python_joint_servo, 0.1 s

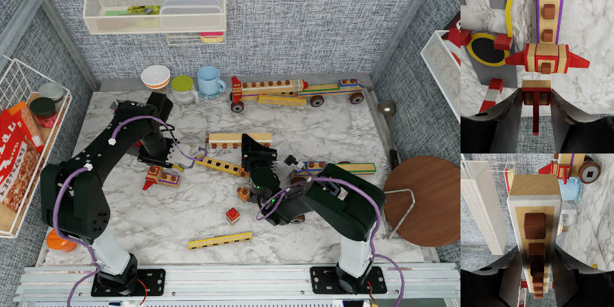R joints 50 110 38 72 52 89, 377 -36 153, 100 -5 2, 2 -2 -100, 32. L joints -16 100 84 -70 -1 88, 332 252 123, 7 -1 -100, -97 25 -7, 31. Camera -117 3 859, 54 1 -84, -1 -100 -2
right.servo_j([0.867, 1.912, 0.663, 1.263, 0.911, 1.549])
right.gripper.move(0.032)
left.servo_j([-0.286, 1.740, 1.462, -1.226, -0.014, 1.542])
left.gripper.move(0.031)

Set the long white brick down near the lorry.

right.gripper.move(0.000)
left.servo_j([-0.269, 1.763, 1.421, -1.223, -0.006, 1.568])
left.gripper.move(0.000)
